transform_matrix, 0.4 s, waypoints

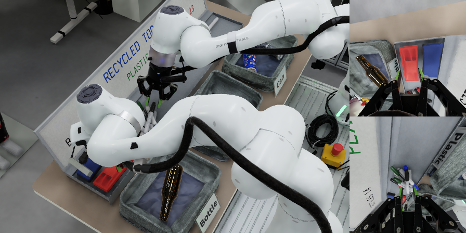R 593 153 136, 4 30 -95, -93 -33 -14, 35. L 586 408 99, -7 0 -100, 100 -2 -7, 56. Camera 98 865 1199, 30 -52 -80, -86 -51 1
right matrix: 0.356 -0.934 0.035 0.593 -0.896 -0.330 0.296 0.153 -0.265 -0.137 -0.954 0.136; gripper: 0.035
left matrix: 0.018 0.998 -0.067 0.586 1.000 -0.018 -0.001 0.408 -0.002 -0.067 -0.998 0.099; gripper: 0.056

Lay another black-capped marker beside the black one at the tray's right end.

right matrix: 0.355 -0.934 0.039 0.596 -0.898 -0.329 0.293 0.168 -0.261 -0.139 -0.955 0.089
left matrix: 0.018 0.998 -0.067 0.586 1.000 -0.018 -0.002 0.408 -0.003 -0.067 -0.998 0.099
